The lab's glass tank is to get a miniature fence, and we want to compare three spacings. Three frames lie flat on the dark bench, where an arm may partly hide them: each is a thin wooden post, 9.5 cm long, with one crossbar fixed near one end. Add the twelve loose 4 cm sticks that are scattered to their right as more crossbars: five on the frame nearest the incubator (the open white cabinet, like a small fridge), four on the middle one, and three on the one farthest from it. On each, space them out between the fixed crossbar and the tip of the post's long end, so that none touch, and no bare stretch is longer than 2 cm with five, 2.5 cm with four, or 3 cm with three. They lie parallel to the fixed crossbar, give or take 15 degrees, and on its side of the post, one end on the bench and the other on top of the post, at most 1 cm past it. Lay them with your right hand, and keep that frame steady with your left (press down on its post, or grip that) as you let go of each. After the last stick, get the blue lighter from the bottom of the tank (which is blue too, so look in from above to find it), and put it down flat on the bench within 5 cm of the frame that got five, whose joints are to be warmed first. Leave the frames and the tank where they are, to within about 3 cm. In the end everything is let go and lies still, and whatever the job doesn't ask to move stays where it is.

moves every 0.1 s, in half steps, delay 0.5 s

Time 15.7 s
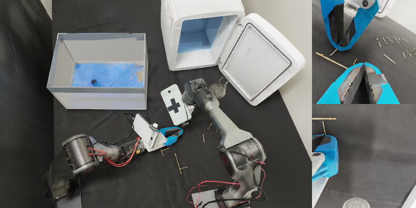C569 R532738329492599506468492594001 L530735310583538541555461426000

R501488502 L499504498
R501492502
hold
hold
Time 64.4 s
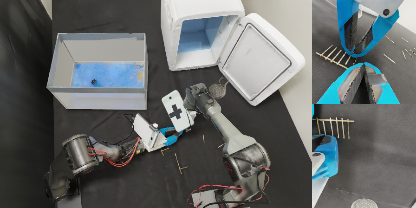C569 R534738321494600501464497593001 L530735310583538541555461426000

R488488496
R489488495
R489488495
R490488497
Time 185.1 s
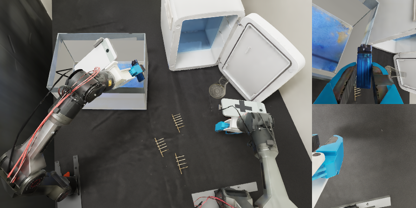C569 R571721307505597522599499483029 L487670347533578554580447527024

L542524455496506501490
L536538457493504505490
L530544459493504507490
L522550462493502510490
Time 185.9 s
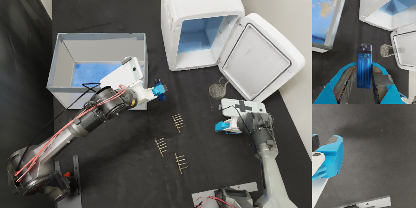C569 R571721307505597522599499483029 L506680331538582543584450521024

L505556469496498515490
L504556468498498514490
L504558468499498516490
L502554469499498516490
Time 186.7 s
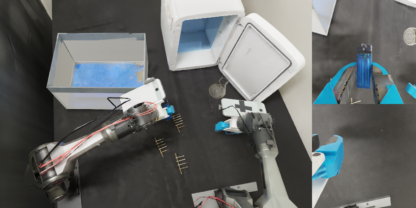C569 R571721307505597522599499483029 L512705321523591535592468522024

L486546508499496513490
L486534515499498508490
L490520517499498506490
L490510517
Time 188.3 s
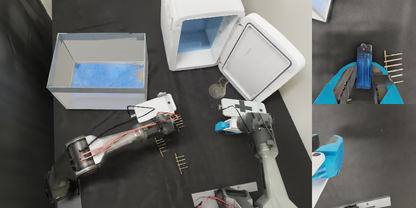C569 R571721307505597522599499483029 L511737321503596528596490525024

L498472504
L497474502
L498476501
L500480500
L500490500
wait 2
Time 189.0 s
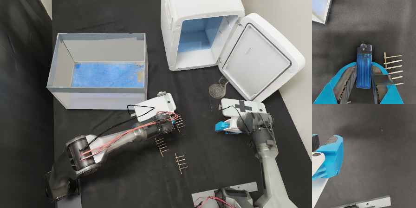C569 R571721307505597522599499483029 L511736321504596529596489524024

hold
hold
L500508500498498501490
L500514500
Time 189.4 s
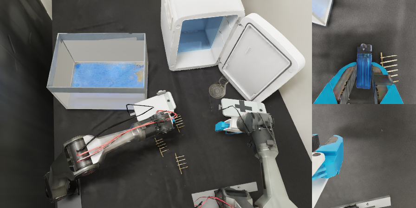C569 R571721307505597522599499483029 L511733322505595529596487525024

L500520500498498504490
L499520498
L497526500496500505490
L496528498496500505490
L496528498496500505490
L496528498
L497522500
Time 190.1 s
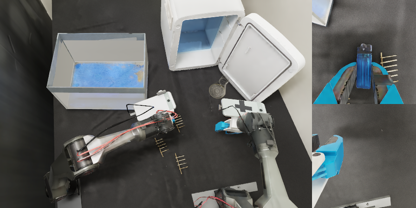C569 R571721307505597522599499483029 L512734322505596529596488525024

L497518500
L497516500
L497516500
L497516500
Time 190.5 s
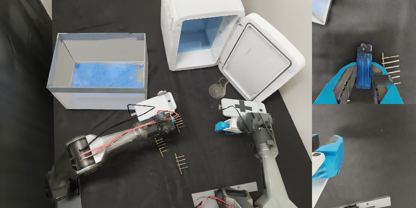C569 R571721307505597522599499483029 L511736321503596528596489525024

L497516500
L497512500
L499506498
L499504498
L500504500
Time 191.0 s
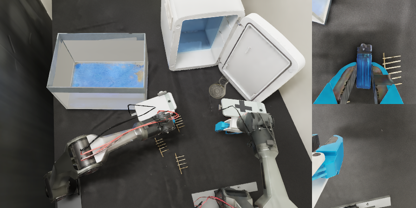C569 R571721307505597522599499483029 L511737321503596528596490525024

L500504500
L499504498
L499504498
L497504500
L497504500
L499504498
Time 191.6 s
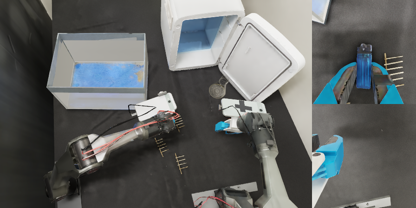C569 R571721307505597522599499483029 L511737321502596528596491525024

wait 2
L497504500500500500514
L497504500500500500512
L497502500501500502508
L493506497
L490506497
L493504500
L493498500
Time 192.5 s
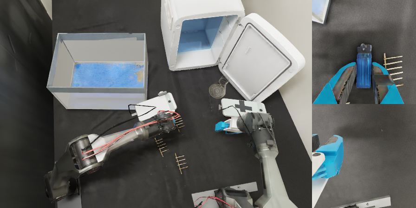C569 R571721307505597522599499483029 L512737322504596528596489525035

L494490499500500500500
L494476499500500497500
L494464499502500496500
L497442492504500492516
L505420489507502485516
L514406475509506481508
L519402462509510481500
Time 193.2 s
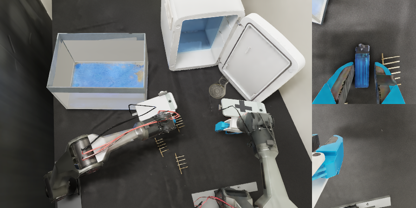C569 R571721307505597522599499483029 L511737321503596528596490525035

L521426468507510485500
L519446482505506489500
L515464497504502492500
L513468501504502492500
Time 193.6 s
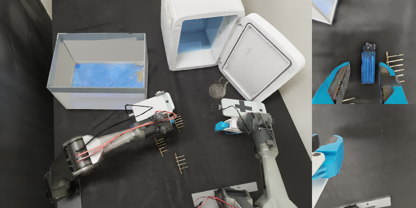C569 R571721307505597522599499483029 L509730319505596529596487524050

L513468501504502492500
L514468502504502492500
L514472502504502492500
L513480501503500493500
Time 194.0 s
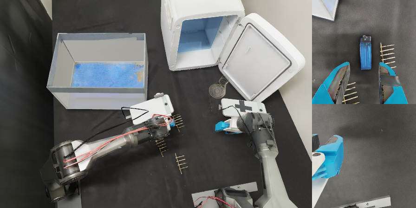C569 R571721307505597522599499483029 L509726316508595530597485521050

L510486503
L510492503
L508494504
L507496503
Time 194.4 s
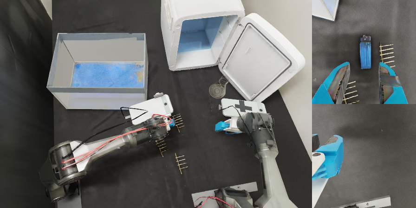C569 R571721307505597522599499483029 L510724315510595530596483521050

L504498502
hold
hold
hold
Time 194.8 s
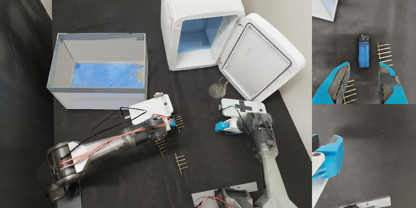C569 R571721307505597522599499483029 L511723315511594531596482521050

hold
hold
hold
hold
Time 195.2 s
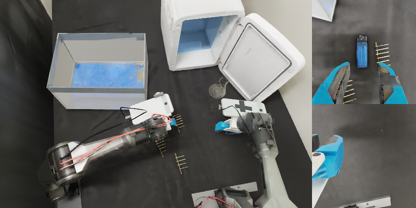C569 R571721307505597522599499483029 L511722316512594531596481521050

hold
hold
hold
hold
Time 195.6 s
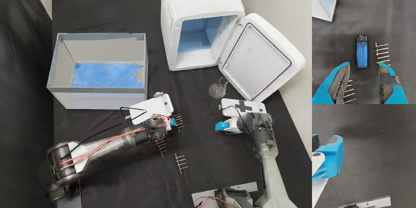C569 R571721307505597522599499483029 L511722316512594531596481521050

hold
hold
hold
hold
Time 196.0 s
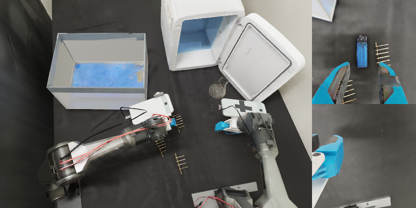C569 R571721307505597522599499483029 L511722316512594531596481521050

done
